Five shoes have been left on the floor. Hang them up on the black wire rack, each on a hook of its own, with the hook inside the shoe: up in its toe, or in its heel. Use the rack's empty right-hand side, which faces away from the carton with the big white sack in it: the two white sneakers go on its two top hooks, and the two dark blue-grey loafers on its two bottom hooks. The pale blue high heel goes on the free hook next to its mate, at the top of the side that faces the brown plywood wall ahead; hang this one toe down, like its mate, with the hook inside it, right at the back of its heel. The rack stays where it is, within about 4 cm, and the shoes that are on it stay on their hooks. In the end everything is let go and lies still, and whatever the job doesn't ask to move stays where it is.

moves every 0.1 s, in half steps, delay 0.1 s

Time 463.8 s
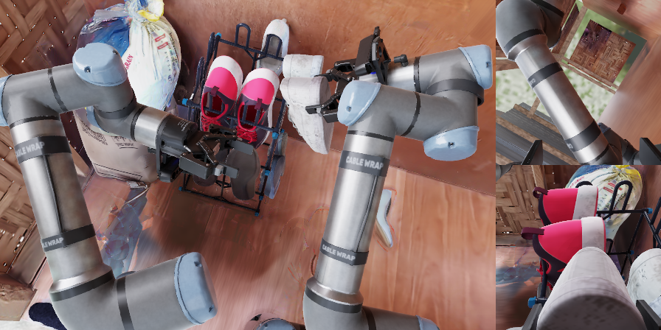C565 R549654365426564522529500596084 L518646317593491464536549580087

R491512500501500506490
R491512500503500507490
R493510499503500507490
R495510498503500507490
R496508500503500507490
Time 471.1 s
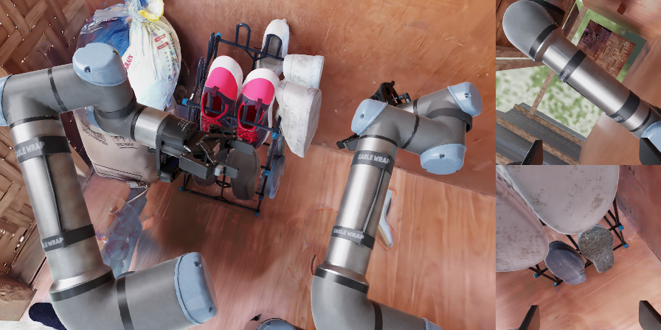C565 R590706366453587514568525569088 L518646317593491464536549580087

R649724481460564446500
R622680482469554457500
R637692469471562450500
R647696456473568444500
R662704440474576437500
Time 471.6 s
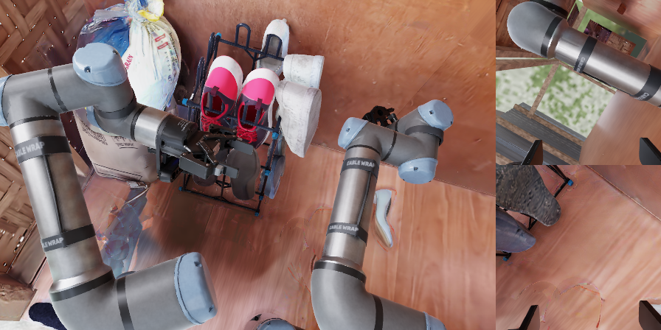C565 R610736364480598507590516541088 L518646317593491464536549580087

R630660448481562447500
R630652439484564446500
R627638432490564443500
R628634420493566442500
R624622415495564441500
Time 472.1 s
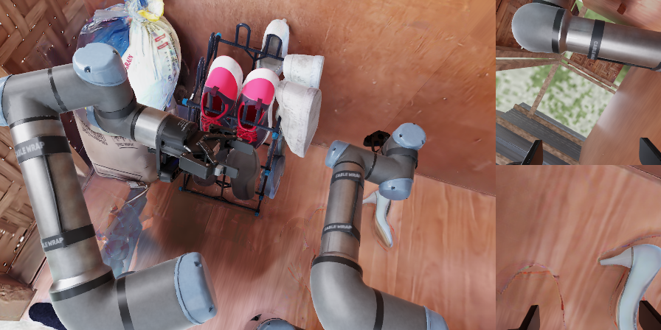C565 R631762356510599498599490507088 L518646317593491464536549580087

R613604414499560444500
R595584420501552449500
R575562433503542459500
R554544449504530470500
R533526467503518481500
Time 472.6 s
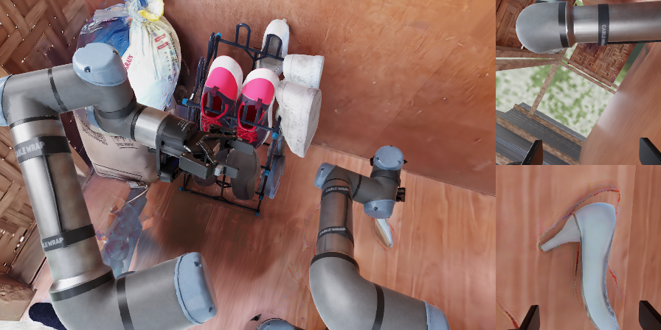C565 R647776344535593491590463478088 L518646317593491464536549580087

R520516480501510488500
R510508489499506494500
R504506494
R502504495
R501502497
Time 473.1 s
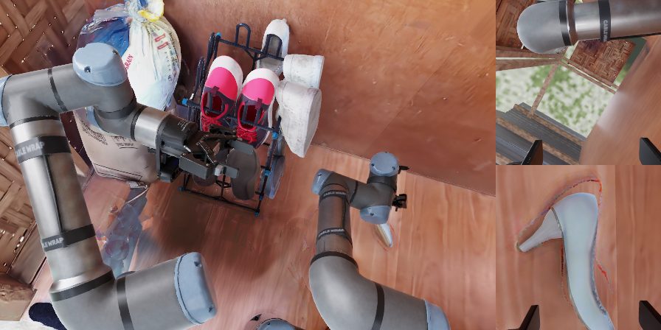C565 R650779341541591489586458472088 L518646317593491464536549580087

hold
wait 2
R502508499
R504516500
R508522499
R511526500
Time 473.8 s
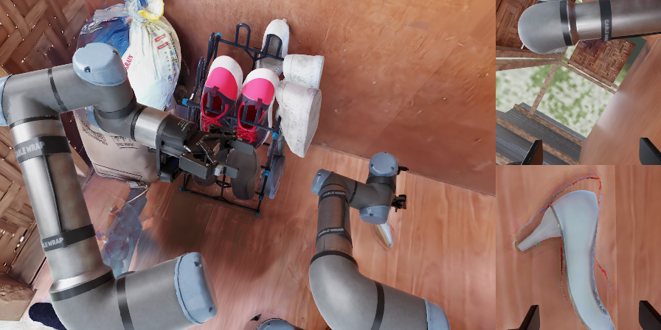C565 R650780340541590488586457472088 L518646317593491464536549580087

R513528499500502500500
R513528499
R513528499
R514528498500504500500
R514528498
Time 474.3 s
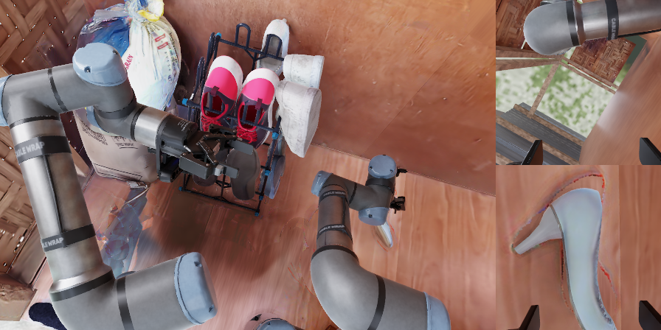C565 R652784340541590488586457472088 L518646317593491464536549580087

R514528498
R514528498
R513524499
R513524499499502498500
R513524499
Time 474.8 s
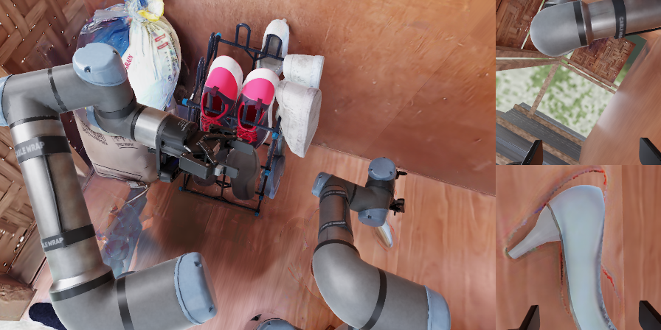C565 R654788340541590487586457471088 L518646317593491464536549580087

R513524499
R514526496
R514526496
R514526496
R512518497
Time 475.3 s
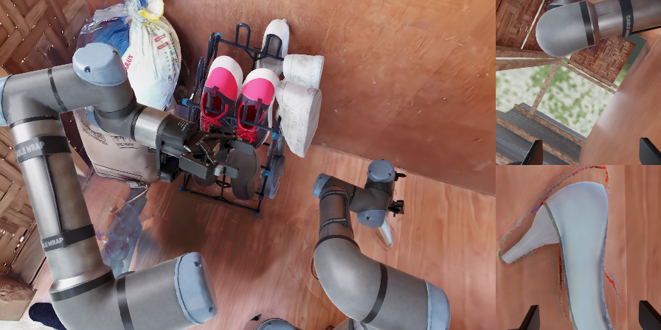C565 R655792340541590486585456471088 L518646317593491464536549580087

R510518498
R510516498
R510516498
R510516498
R510514498
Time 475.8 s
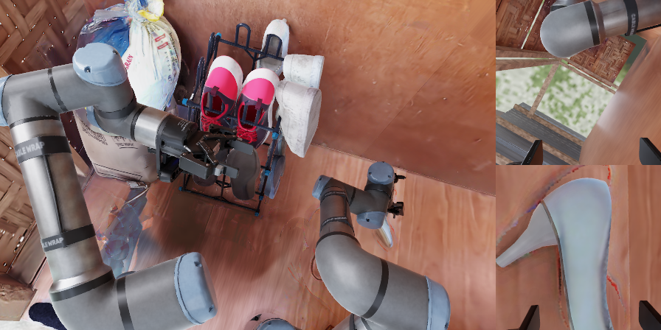C565 R657795339541590486585456471088 L518646317593491464536549580087

R508512499
R508512499
R508512499
R508510499
R507510497
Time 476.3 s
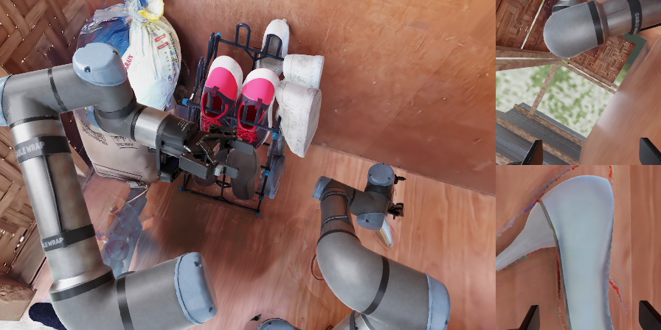C565 R658797339541590486585456471088 L518646317593491464536549580087

R505508498
R505508498
R506508499
R504506500
R504506500
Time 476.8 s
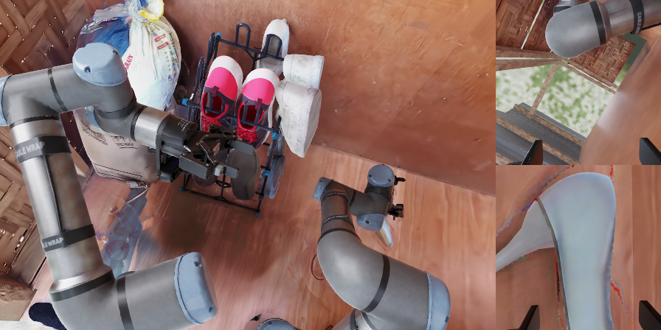C565 R658799339541590486585456471088 L518646317593491464536549580087

R504506500
R504506500
R506506499
R505506498
R505506498
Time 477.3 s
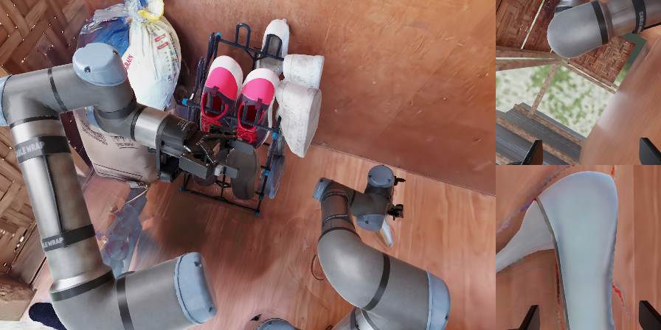C565 R659800339541590486585456471088 L518646317593491464536549580087

R505506498
R504506500
R504504500
hold
hold
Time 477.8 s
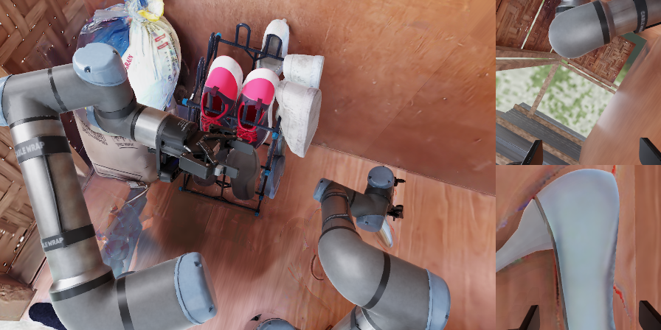C565 R659801338541590486585456471088 L518646317593491464536549580087

hold
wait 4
R500496500500500500460
R500492500500500500460
R500494500500500500460
R500494500
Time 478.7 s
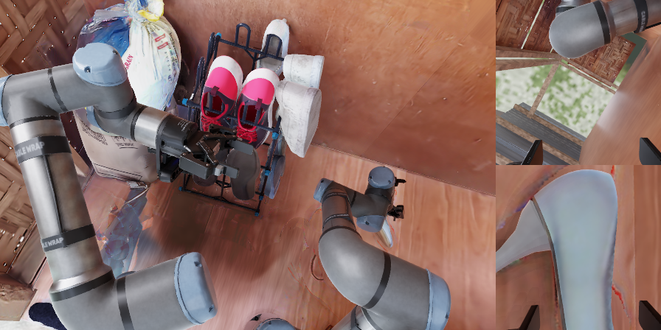C565 R659801338541590486585457470081 L518646317593491464536549580087

R500494500500500500460
R500496500500500500460
R497498499500500500460
R497498499500500500460
R498498501500500500460
